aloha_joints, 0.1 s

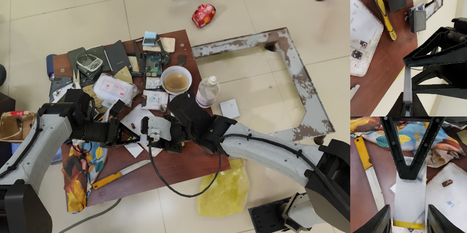R joints 38 104 62 -4 -31 -27, 309 35 109, 16 77 -62, 98 -22 -2, 35. L joints -13 120 86 -64 62 9, 321 81 121, -27 -84 -47, -14 -45 88, 6. Camera 146 12 768, 31 -9 -95, -25 -97 1
[-0.235, 2.097, 1.497, -1.119, 1.079, 0.156, 0.06, 0.657, 1.817, 1.075, -0.070, -0.538, -0.471, 0.36]

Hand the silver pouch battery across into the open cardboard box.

[-0.233, 2.095, 1.494, -1.113, 1.076, 0.141, 0.00, 0.655, 1.815, 1.068, -0.066, -0.539, -0.473, 0.54]
